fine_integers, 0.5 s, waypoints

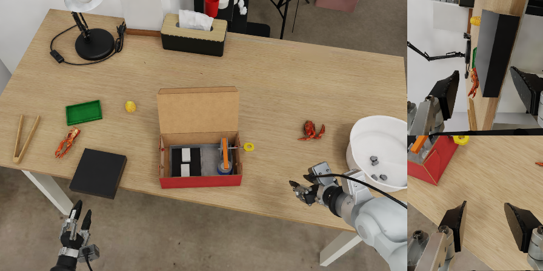R 562 -237 153, 53 36 -77, 55 -83 -1, 43. L 433 340 46, 99 5 -13, -12 -21 -97, 55. Camera 170 -43 1049, 48 7 -88, 15 -99 0
56225,-23724,15303,-26600,-7945,-9564,4329,43337,33995,4621,-14865,11458,-12456,5513

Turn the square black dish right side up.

56254,-23721,15304,-26567,-8047,-9640,4446,44968,34058,1633,-12611,12272,-12503,5514
